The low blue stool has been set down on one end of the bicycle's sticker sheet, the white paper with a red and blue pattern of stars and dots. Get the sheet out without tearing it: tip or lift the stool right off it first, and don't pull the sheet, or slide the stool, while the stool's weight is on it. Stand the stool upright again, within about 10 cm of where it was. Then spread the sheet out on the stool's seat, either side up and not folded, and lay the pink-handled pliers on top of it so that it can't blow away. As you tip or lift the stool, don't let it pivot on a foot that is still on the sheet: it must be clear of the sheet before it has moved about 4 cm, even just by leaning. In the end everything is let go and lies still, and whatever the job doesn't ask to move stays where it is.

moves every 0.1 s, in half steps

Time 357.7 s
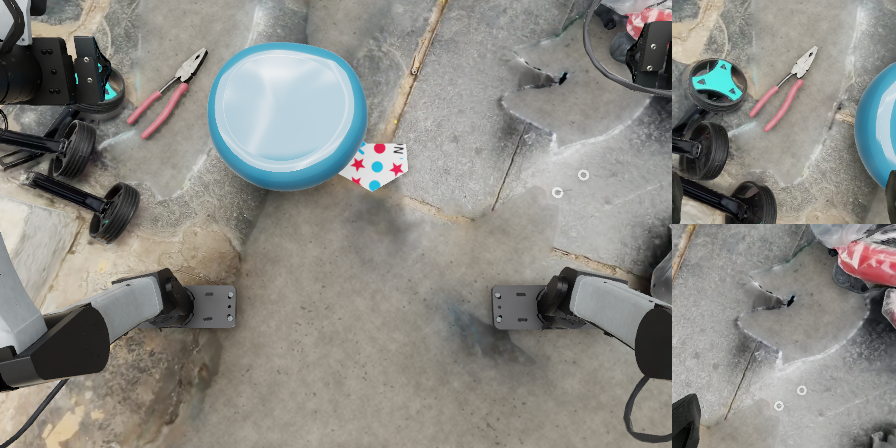C580 R587638322502588548600498501099 L411638321499587549600501500098

R474516501500486500500 L506516500500514500500
R446530501498470500500 L514530501498528502500
R446526499500470500500 L514528501500530500500
R436520497504466500500 L516524499504536500500
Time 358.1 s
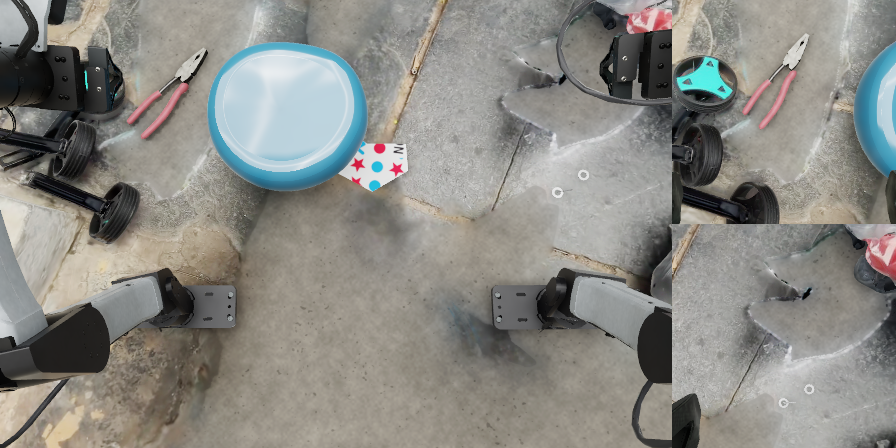C580 R582644322497590544599498512099 L412643321504589546600501490098

R428518496506462500500 L520526499506542500500
R434514495506466500500 L520520497504538500500
R434520497504464502500 L522520499506542500500
R428524496504460502500 L522522501506544500500
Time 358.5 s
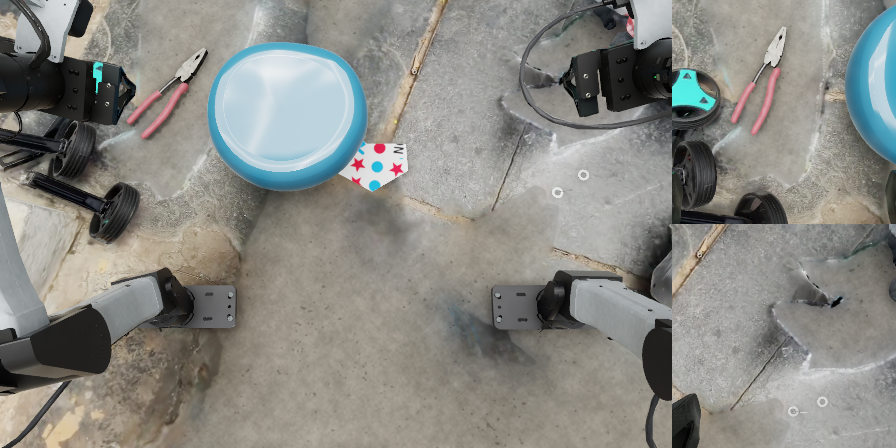C580 R572650323490590543595497530099 L415649321512589543596500472098

R436518495504464502500 L518520499506538500500
R432520495504462502500 L520522499506540500500
R428522496504460502500 L520528501506544500500
R436520495504466502500 L518524501504538500500
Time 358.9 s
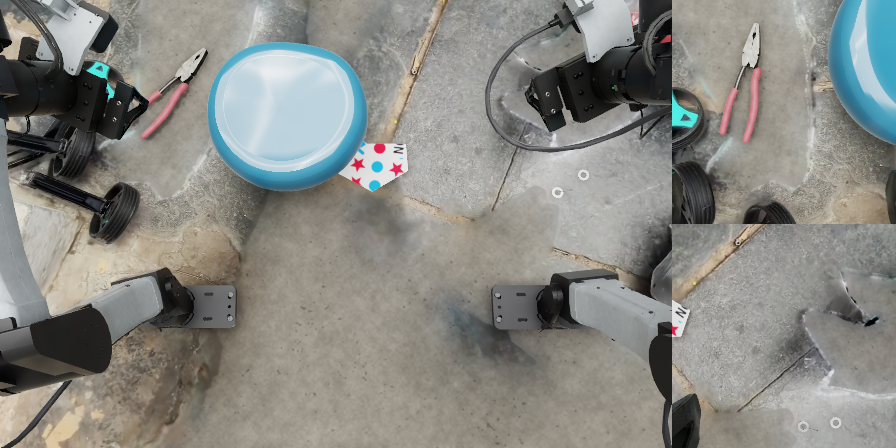C580 R561655322482590539587496548099 L418654321520590539589501454098

R434522495502464502500 L518526503504540500500
R428528496502460504500 L520532505504544500500
R436524497500464504500 L518530505502538498500
R432532497498462502500 L520532505502540498500
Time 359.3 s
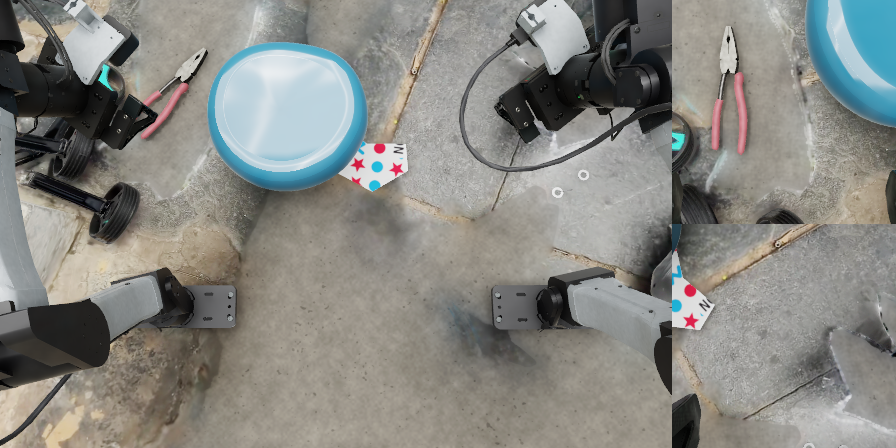C580 R552660322475590536577496563099 L420659320526590534579501438098

R424534498498460502500 L522534505504544498500
R434530497498464502500 L520530505504538498500
R434534495496462502500 L522532505502542498500
R428534496498460504500 L524534505502544498500
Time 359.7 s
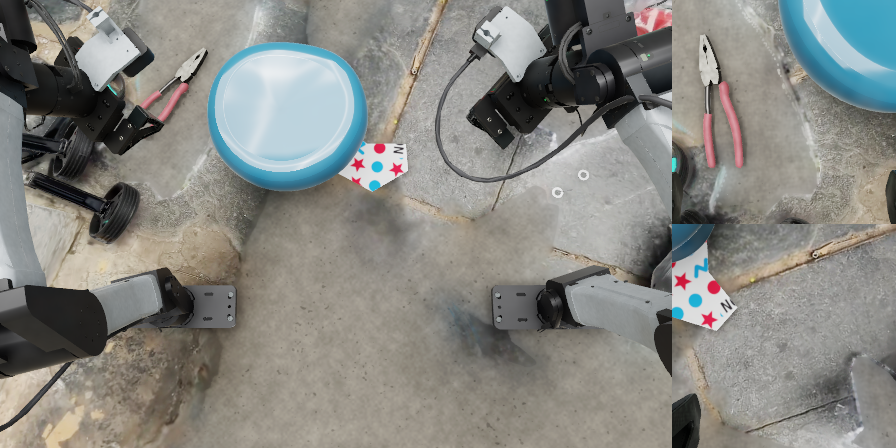C580 R542665322470591530564496577099 L422665321531591528567501425098

R434530495498464504500 L522532503502538496500
R432534493496462504500 L526534503504542496500
R426534494498458504500 L528534503504546496500
R434530495498464504500 L528530503504540496500
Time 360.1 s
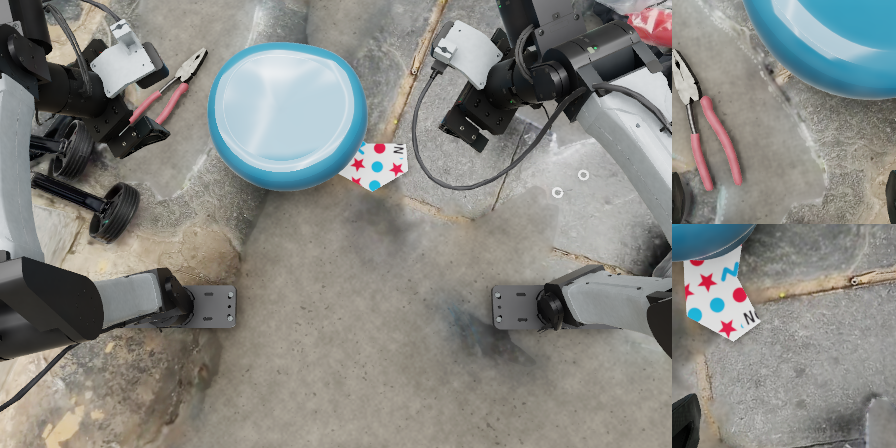C580 R532671322465591522548497588099 L424671321536591521552499414098

R430532492498462502500 L528534503502542496500
R424532494498458504500 L528534503502546496500
R432526497498464504500 L526530503502540496500
R432520501500462506500 L524532503502540496500
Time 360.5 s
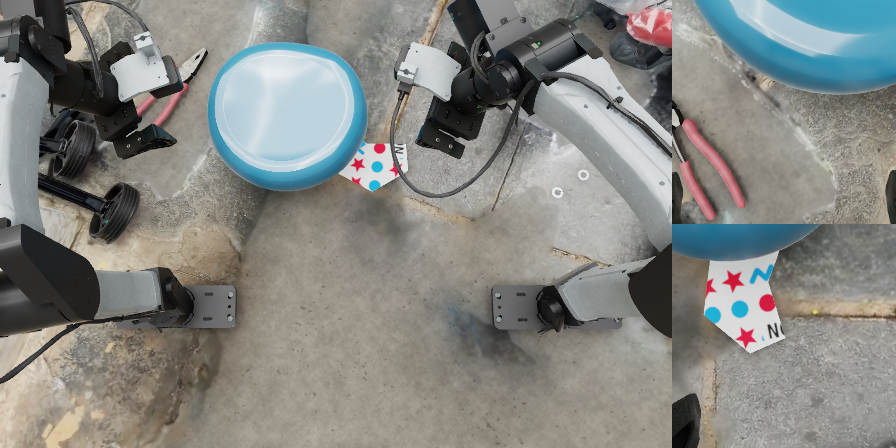C580 R524680321464593511531500595099 L426676321539591512534498406098

R430508504504464508500 L524530501504540496500
R426504506506464508500 L524532503502538496500
R444496505506474508500 L520522501502528496500
R450492507506478508500 L518518501504526496500
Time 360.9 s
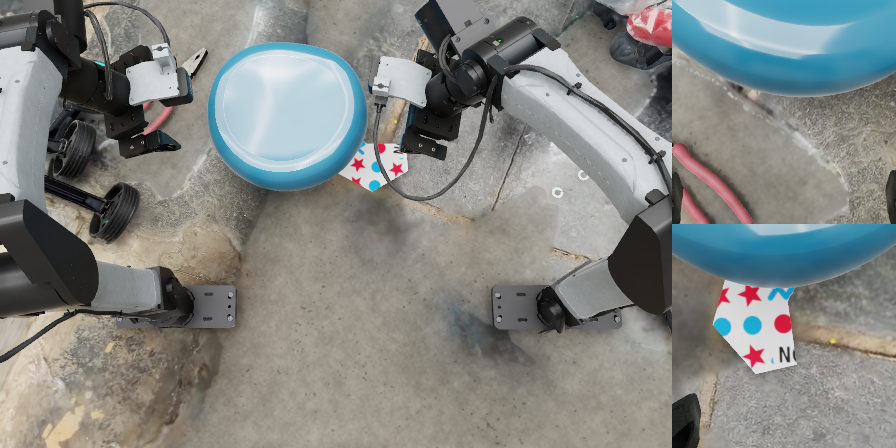C580 R517684320463593505516501599099 L428681321540591506519498402098

R451488510503480510500 L518516501504522496500
R449490509503480510500 L518518501502522496500
R456492508503480510500 L516516501500520496500
R460490506504482508500 L514514501500516496500
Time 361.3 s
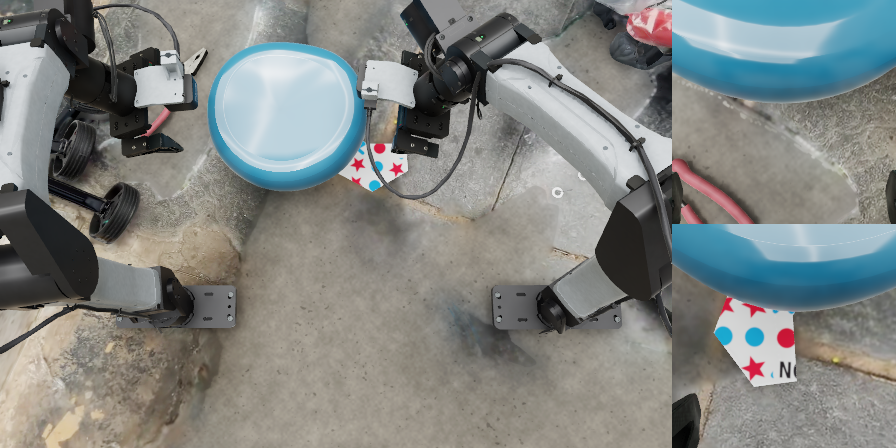C580 R513686321463593502508501600099 L430683321541591503511498401098

R460488506504484508500 L514512501500514496500
R460488506504486508500 L514510503500514496500
R462490506502486508500 L512512503500514496500
R464488506502488508500 L512510503502512496500
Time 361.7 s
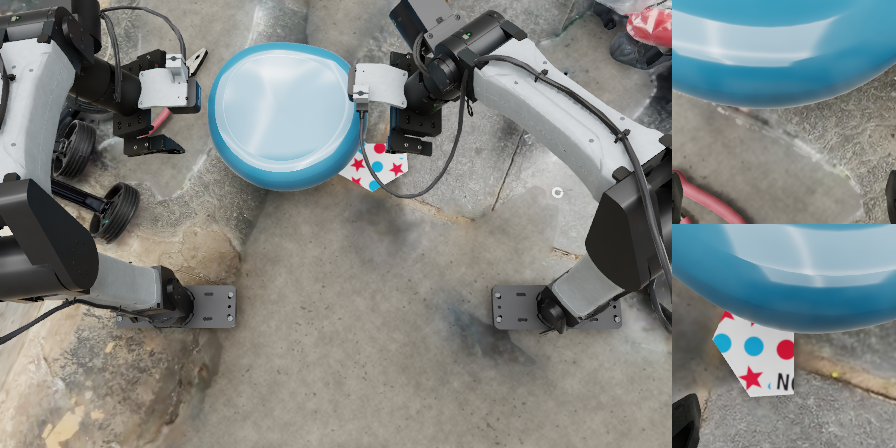C580 R510687321463593500503501600099 L430684321541591500506497400098

R470486504502492508500 L510504503502510496500
R474482503502494508500 L510502503502508496500
R476482503501496510500 L510502501502506496500
R478482503501496510500 L510502501
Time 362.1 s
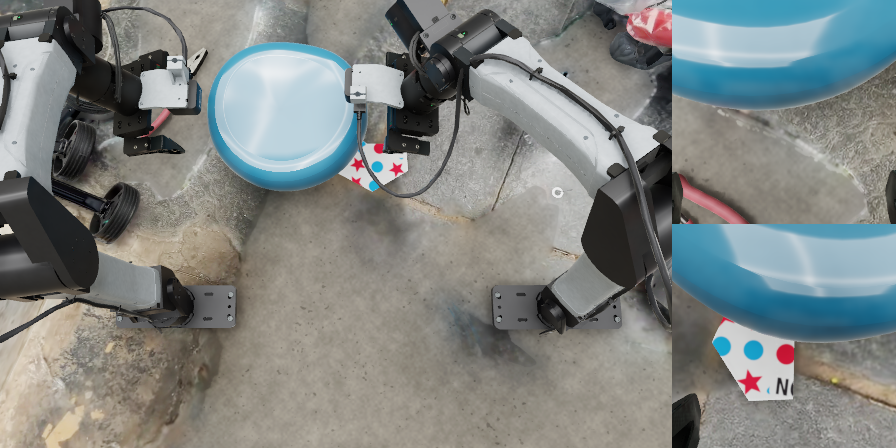C580 R509688321463593499501501600099 L430685321541591500503498400098

R478482503502496508500 L510502501
R478482503502496508500 L508502500
R482484505504496506500 L506500500
R488492501 L504500500
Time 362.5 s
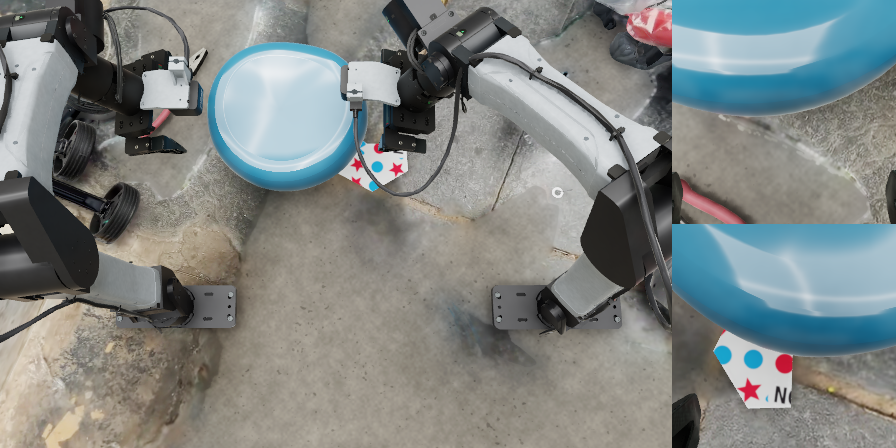C580 R507686321460592500499500600099 L431685321542591500501499400098

R494498502
R496498502
hold
hold
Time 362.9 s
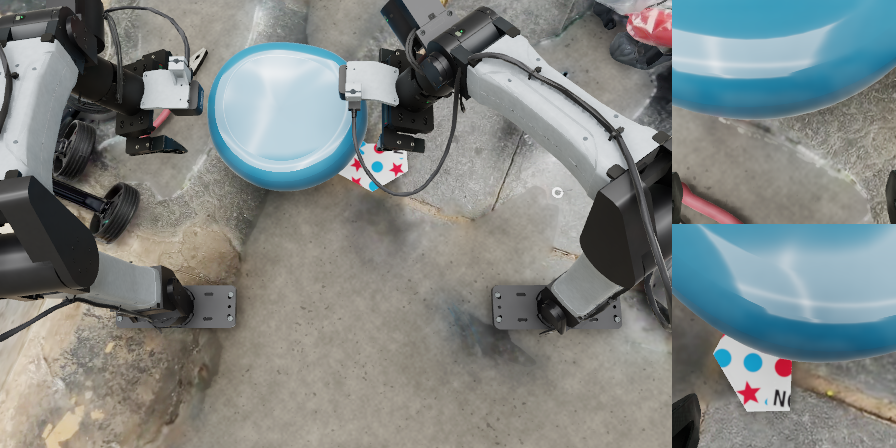C580 R506686321459591500499500600099 L431685321543590499501499400098

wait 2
R497524510499504510500 L510528508499502490500
R495548520499508518500 L521554519499504480500
R505570510493510518500 L527568517495506472500
R507586490485508519500 L532562508496504464500
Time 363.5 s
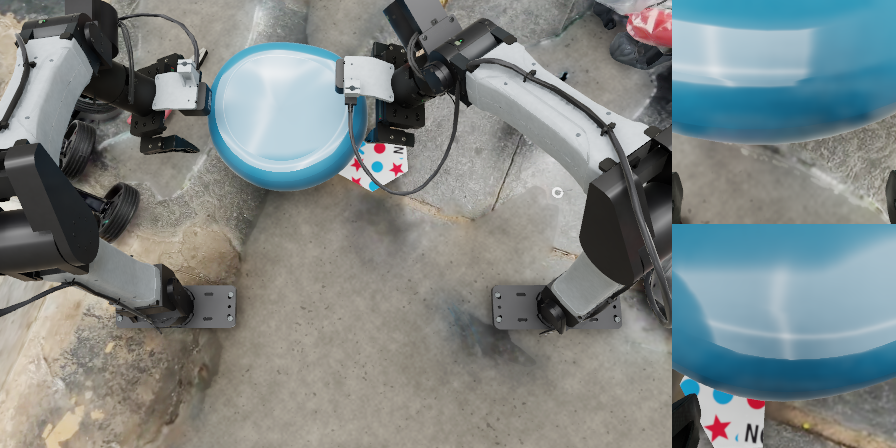C580 R502689326450586506499493600099 L434693324549587498499498400098

R497586484485506523500 L538552502500502456500
R489568475483504517500 L538532500502500466500
R485552475482504507500 L534514500501498478500
R485530477484506501500 L532496504503498490500
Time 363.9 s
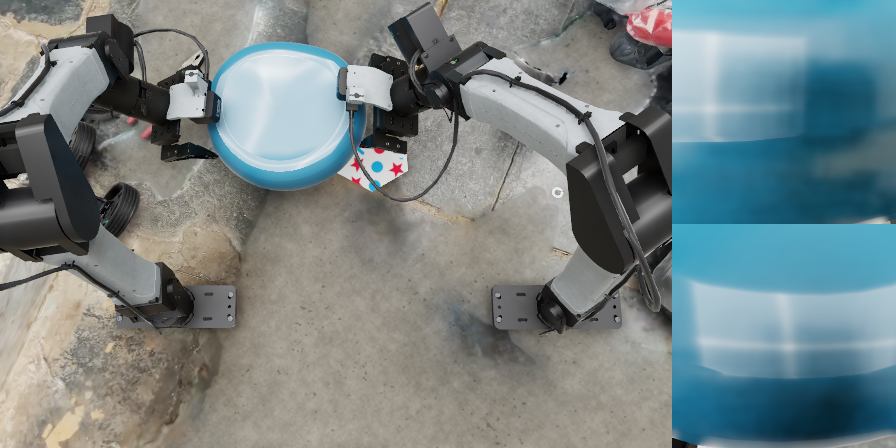C580 R499698327441581505501495600099 L440701324563578497497498400098

R479516481488506499500 L532492504500498494500
R475502483490504499500 L532482502
R469492486492504500500 L532474502498494498500
R474470495496504502500 L530458500
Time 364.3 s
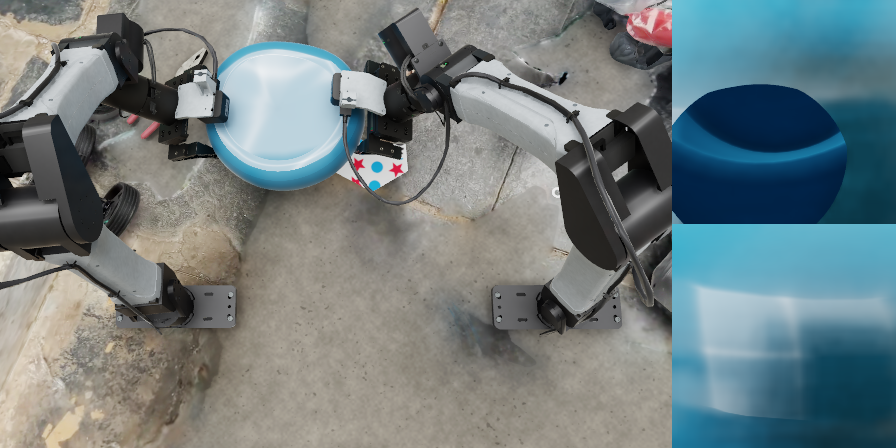C580 R498700325443582502502499600099 L442702324561579496497498400098

R474454499498504504500 L530440500500496494500
R472438501498504508500 L530424508503496490500
R468426506499502512500 L529410516507498488500
R465420526501502514500 L528406541513498487500
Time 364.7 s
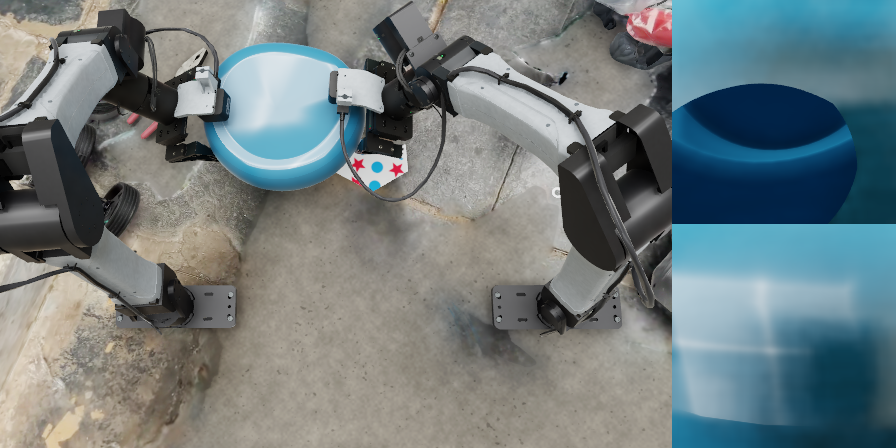C580 R498697324447585500502501600099 L442699322558581492499491400098

R460420544501502516500 L527406561517500485500
R457432566503502516500 L524418579517500483500
R454444578503502518500 L526438587513500481500
R454456576501502518500 L526460583507500478500
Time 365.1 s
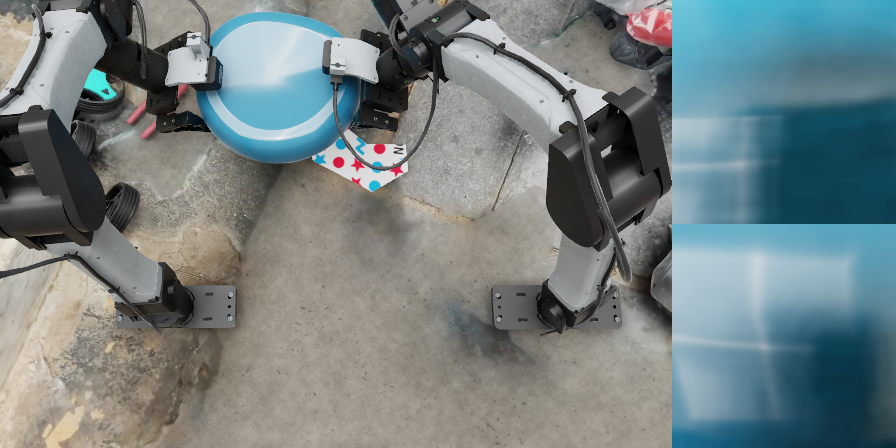C580 R497694335449586502503500600099 L440693334556582496499496400098

R452460570501500520500 L526466577505500478500
R455468552501500520500 L529472562507502478500
R458474536501498520500 L532478548509502478500
R467484516499498520500 L531486530509502478500
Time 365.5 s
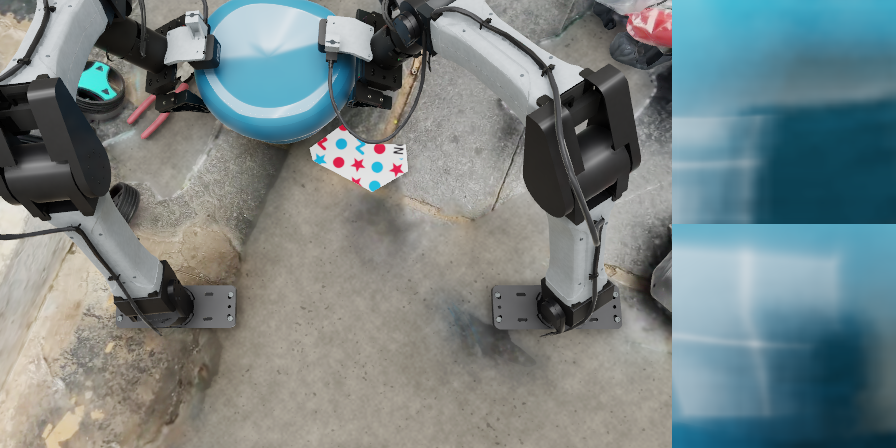C580 R495696343449586503504499600099 L438696341557582496500495400098

R472488507499498522500 L529494522509504478500
R480488501499500522500 L523492517509504478500
R490494492495500520500 L520492509507504478500
R505498484491500516500 L512488505507506480500
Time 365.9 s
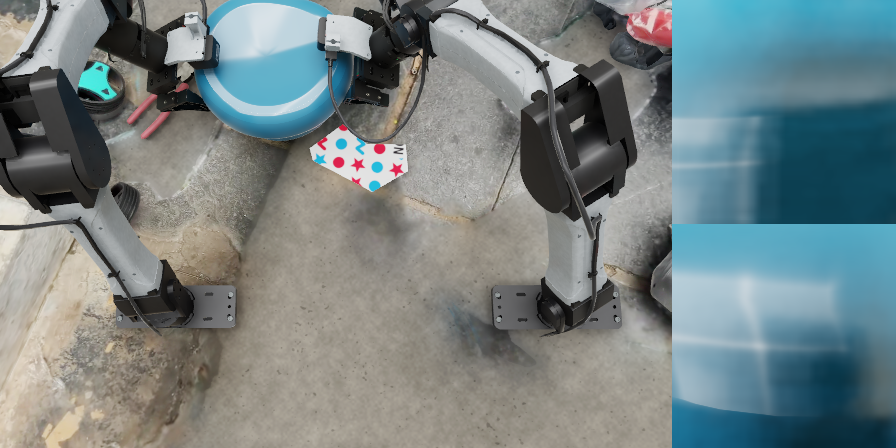C580 R494699346445583504503497600099 L437699344558581497500496400098

R519496487491500512500 L504488502507504480500
R531488490494502508500 L492484502505502482500
R539484490496502506500 L484480501503500486500
R546478492498502498500 L476474505502498496500
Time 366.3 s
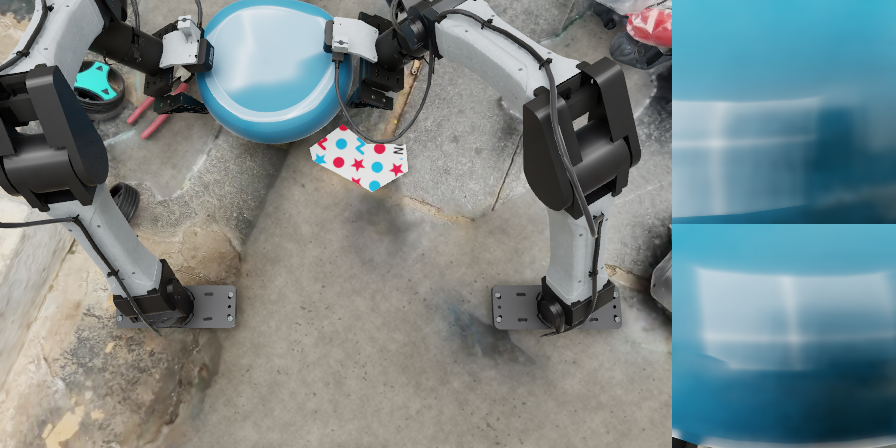C580 R496700345443582501503501600099 L436699342562578495497496400098

R550466493501502490500 L465472510505500510500
R553462479503504486492 L453472520507486520500
R553460475507508486492 L441476521507470528500
R550466460509514486487 L435474519502458532494
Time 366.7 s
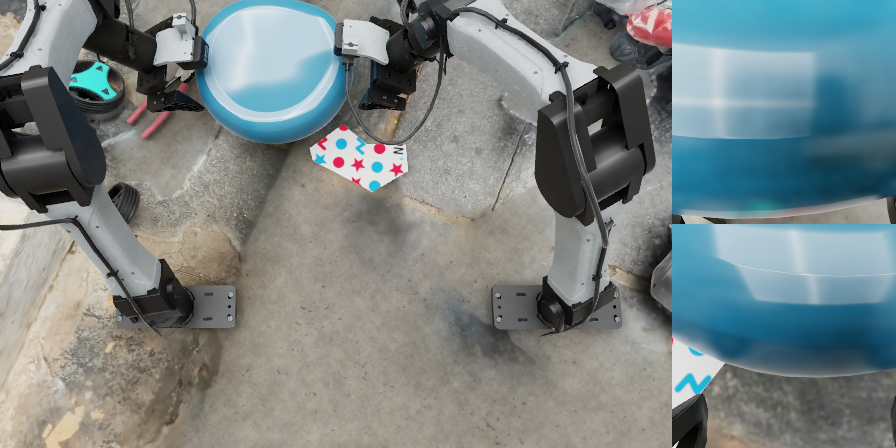C580 R500698342446584499502502600091 L433699344558581497500497400098

R547482446505520486491 L435468509498450534494
R535498438501528488487 L442472507494446532494
R524504429499532490491 L446478505490442530500
R512506421498536492487 L448482505489440527495
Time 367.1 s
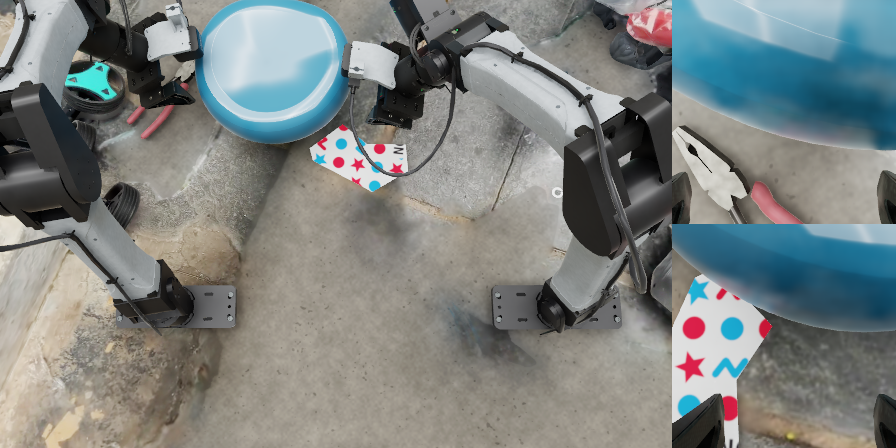C580 R503697332449586506511499599072 L426698345544589507524496403089

R510508418498540494492 L450480505489438527500
R510510420496542494488 L452478506489438527500
R512512423494544494491 L454476508491440528500
R514512431496544494487 L456476508493442526494
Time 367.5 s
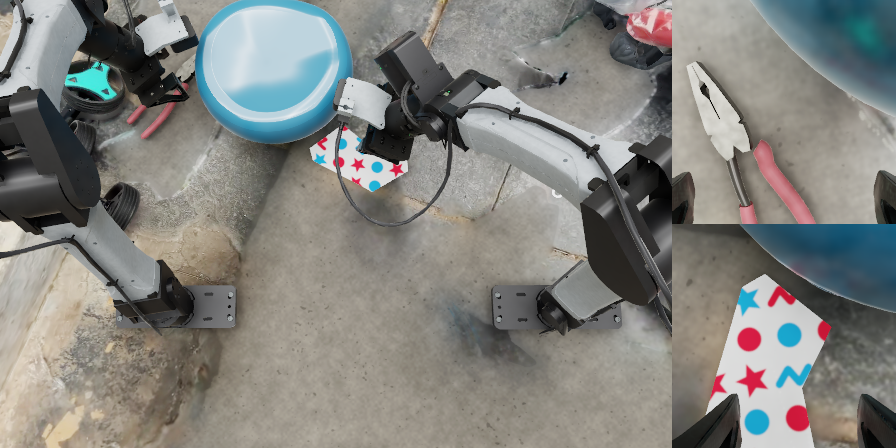C580 R500698318451586513525500597057 L421699346532594509550492414085

R517512441496540494491 L460476508495448524494
R520510453498538494500 L468472508499456522500
R523506475500530494500 L474470509503468518500
R523506481500526494492 L476468509505472516500
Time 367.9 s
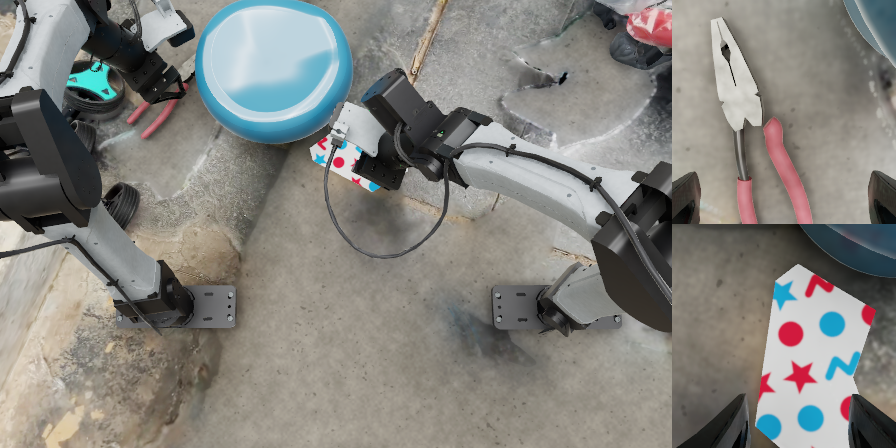C580 R499700310453587516535501594048 L418700346523597509565492424081

R523504483502524494492 L478466509505476514500
R521504479502522496500 L480466509505478514500
R521502481504520496500 L479466511505480512500
R521502485504520496500 L479466511505480512500
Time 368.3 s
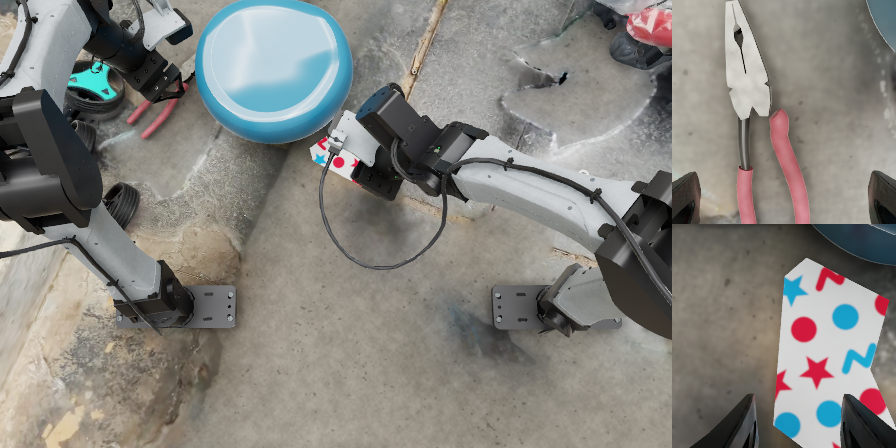C580 R498700307455587519541501591043 L416701346519598508571492430081

R523504485504518496500 L479464513507482512500
R523504487502518496500 L481464513507482512500
R523504489502516496500 L481464513507484512500
R522500493504514496500 L483464513507488510500
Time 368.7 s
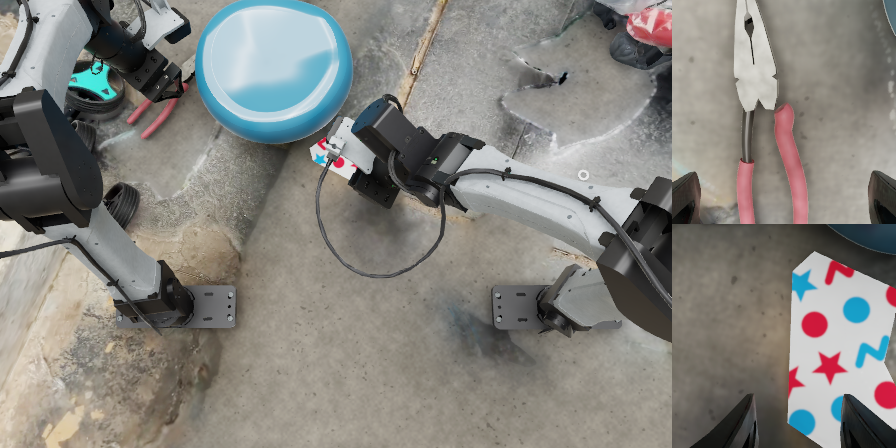C580 R498701304456587520544502590043 L415701346516598508575493434081

R524500497504512496500 L485464513510490508500
R524500501504510496500 L485464515510492508500
R524500501504510496500 L487462515510494508500
R524500501504508496500 L487462515510494508500
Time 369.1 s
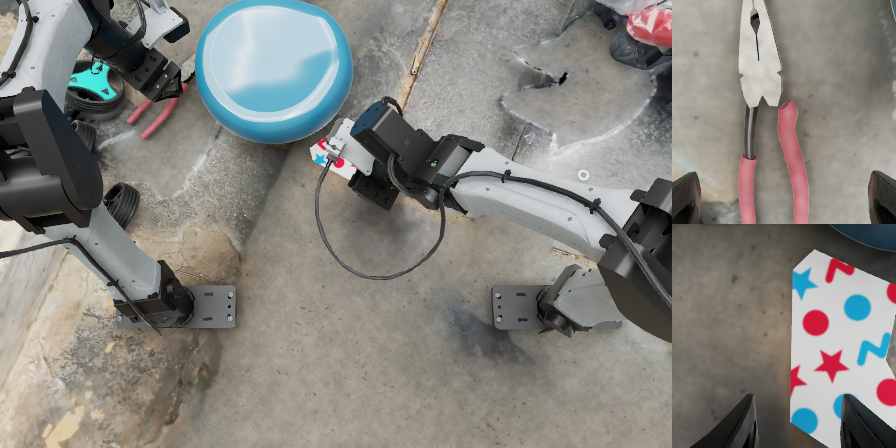C580 R498701304457588521546501589043 L415700346514599508576494435081

R524500501504508496500 L489464513510496507500
R518498501504506498500 L491472512508496504500
R512500503 L496484506
R508502502 L498496502
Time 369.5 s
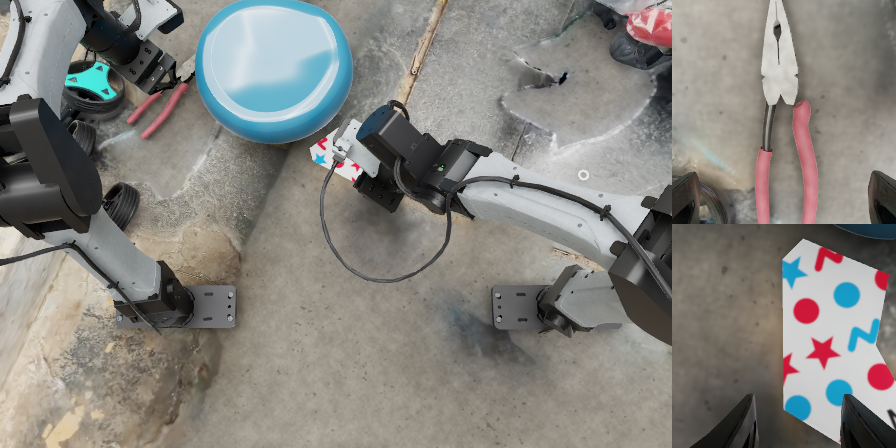C580 R500701304458588524548499588043 L414696348511599512577499437081

R504502502
hold
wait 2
R490520505 L502528500502498498495
R480540509 L504554500504494496495
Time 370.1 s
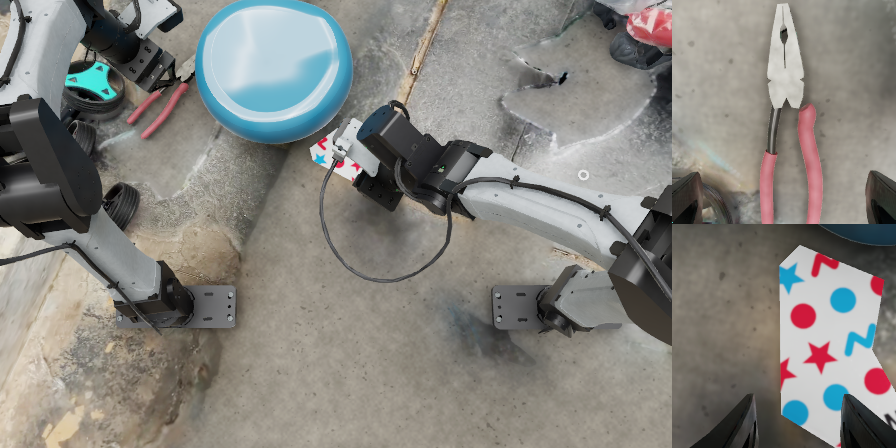C580 R499700305456586526548498588043 L413697350511598516578501437078

R475562511 L507580490502490494495
R480584505492500492500 L509596474496490492500
R488578499493500490500 L511588477494490492500
R492566496494498492500 L511580475492492492500
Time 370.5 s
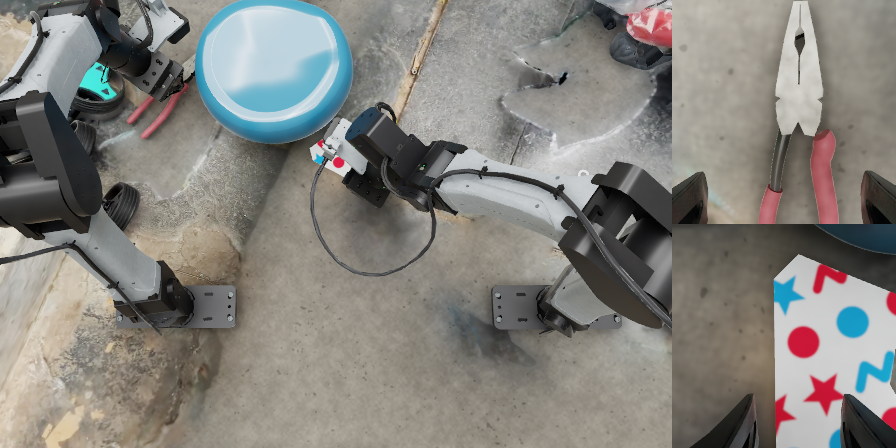C580 R495709308456586526549498587043 L413707351510597521581504441074

R496552494494498494500 L509572476490494492500
R502550492494498494500 L509570474488498491500
R505552490494498494500 L509572474486498493500
R505552490494498494500 L509574472484500493500
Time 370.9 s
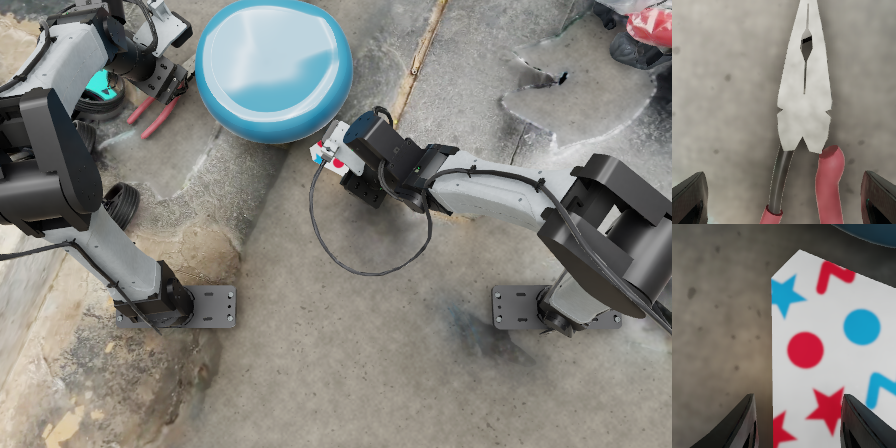C580 R494713308455586526549498587043 L413711351511597523582505442074

R507544488494498492500 L508566470484500493500
R507536488494498492500 L508556470486500493500
R503528490494498494460 L507548472488500493460
R503526490494498494460 L509544474488500493460
